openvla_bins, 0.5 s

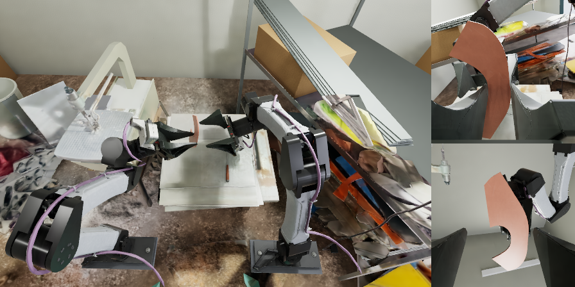R -28 -30 734, -94 34 8, 27 84 -47, 86. L -72 -14 668, 96 -28 -8, 23 91 -36, 29. Camera 811, 1 -53 -85

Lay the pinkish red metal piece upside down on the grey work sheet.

128 128 128 128 127 128 254 128 128 128 128 128 128 0
